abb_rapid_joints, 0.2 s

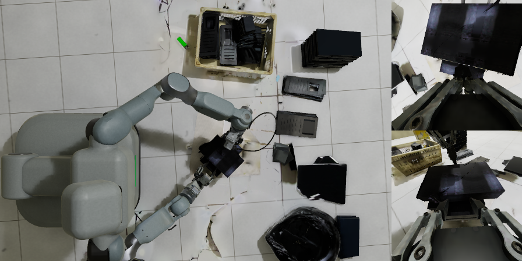R joints -66 66 -5 93 10 -21 -12, 432 16 161, 57 58 -58, 71 -71 -1, 52. L joints 12 -58 36 -56 8 -19 65, 529 120 170, -5 -46 -88, -85 49 -21, 0. Camera 299 240 2021, 3 -2 -100, 100 -1 3
T_ROB_R: MoveAbsJ [-65.8,66.2,-5.0,93.3,10.1,-20.7,-12.1], vmax, fine, tool0;
T_ROB_R: g_MoveTo 51.8;
T_ROB_L: MoveAbsJ [12.2,-58.4,36.4,-55.9,8.1,-19.0,65.2], vmax, fine, tool0;
T_ROB_L: g_MoveTo 0.0;

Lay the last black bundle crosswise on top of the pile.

T_ROB_R: MoveAbsJ [-64.9,67.3,-5.2,92.1,9.7,-18.4,-12.0], vmax, fine, tool0;
T_ROB_R: g_MoveTo 50.5;
T_ROB_L: MoveAbsJ [12.7,-60.1,36.8,-54.3,7.9,-20.5,65.0], vmax, fine, tool0;
